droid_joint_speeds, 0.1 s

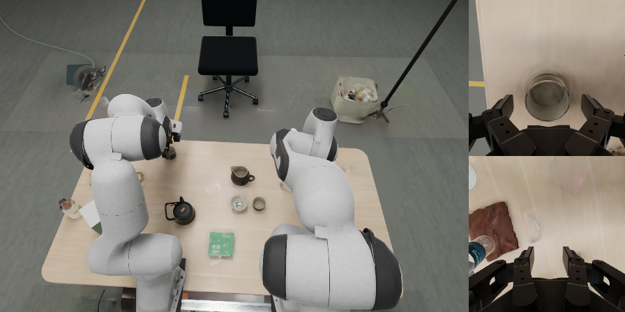R joints -25 -35 20 -161 14 127 47, 337 -283 231, 0 0 -100, -95 32 0, 38. L joints 1 26 3 -124 -2 150 51, 560 289 45, 0 0 -100, -100 1 0, 85. Camera -178 -17 1121, 55 -1 -84, 0 -100 1

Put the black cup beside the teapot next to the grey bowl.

[0.00, 0.00, 0.00, 0.00, 0.00, 0.00, 0.00, 0.56, 0.01, 0.06, -0.01, 0.01, 0.00, 0.05, 0.00, 0.00]
